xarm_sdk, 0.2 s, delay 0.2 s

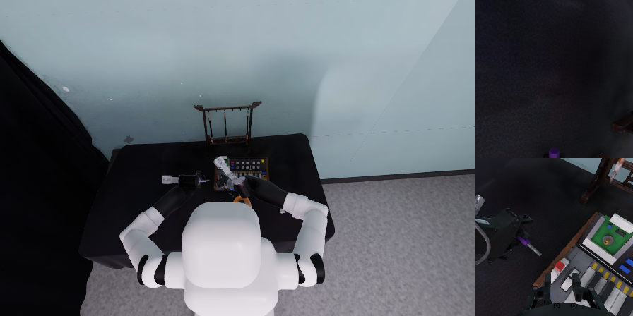R 516 69 99, 58 47 -67, 64 -77 1, 29. L 538 187 46, 51 -3 -86, 86 -3 52, 13. Camera -148 -30 1257, 57 1 -82, -1 -100 -1
right.set_servo_cartesian([515.8, 69.3, 99.3, 179.1, -48.2, 40.3])
right.set_gripper_position(349)
left.set_servo_cartesian([537.8, 187.4, 46.0, 149.0, 0.6, 87.5])
left.set_gripper_position(153)

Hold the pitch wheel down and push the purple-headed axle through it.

right.set_servo_cartesian([515.7, 69.2, 99.1, 179.2, -48.2, 40.2])
right.set_gripper_position(357)
left.set_servo_cartesian([539.1, 172.7, 38.4, 147.8, 1.3, 87.9])
left.set_gripper_position(0)
